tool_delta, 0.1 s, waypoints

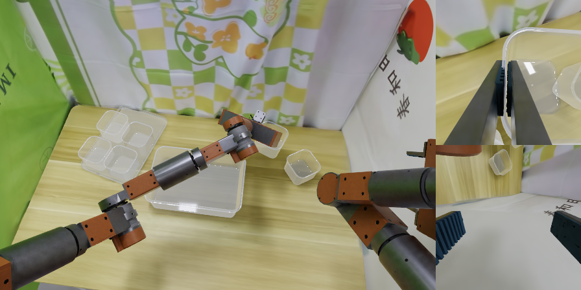R 373 575 275, 6 83 56, 9 -56 82, 88. L 127 841 567, 33 81 48, 86 -5 -50, 2. Camera 953, 0 85 52, 100 0 0

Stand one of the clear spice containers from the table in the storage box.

R500500500500500500500 L510501485500500500498
